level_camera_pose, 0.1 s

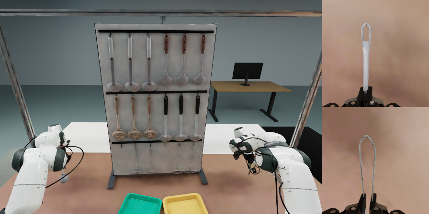R 703 955 1049, 38 89 -26, 55 0 83, 11. L -742 961 1095, 5 100 -9, 90 -1 44, 6. Camera 1057, 0 38 92, 100 0 0
R676739512538589474555500583011 L314740524505600491590499544006

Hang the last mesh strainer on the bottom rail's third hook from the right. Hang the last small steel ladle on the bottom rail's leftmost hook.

R668730508535591478559497581000 L318731523503600495590500544000
